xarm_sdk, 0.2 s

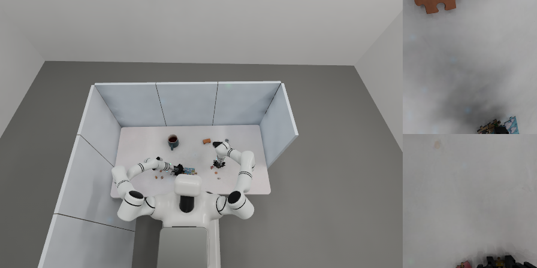R 364 -211 11, 1 -1 -100, -8 -100 1, 19. L 323 55 13, 10 -58 -81, 84 -38 38, 0. Camera -163 -49 1430, 50 -2 -87, 0 -100 2
right.set_servo_cartesian([364.4, -211.2, 10.7, 179.7, -0.4, -4.6])
right.set_gripper_position(261)
left.set_servo_cartesian([323.4, 55.1, 12.8, 154.7, 26.8, 53.7])
left.set_gripper_position(0)

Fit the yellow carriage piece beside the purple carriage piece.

right.set_servo_cartesian([363.1, -209.5, 21.6, 179.8, -0.3, -4.4])
right.set_gripper_position(195)
